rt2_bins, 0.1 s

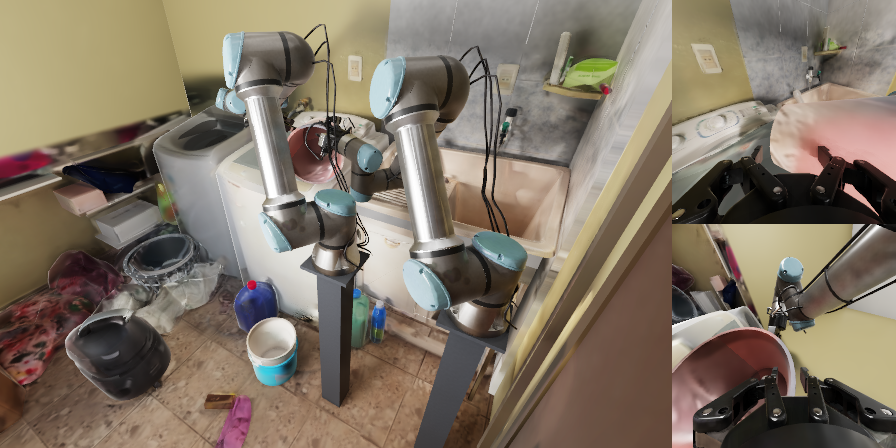R 312 456 1083, 47 88 4, 25 -18 95, 40. L 420 652 1031, 69 -57 -45, -67 -74 -8, 87. Camera -656 -177 1442, 71 42 -56, 51 -86 0

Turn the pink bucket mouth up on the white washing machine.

0 129 128 128 128 128 128 139 128 128 128 128 128 128 1
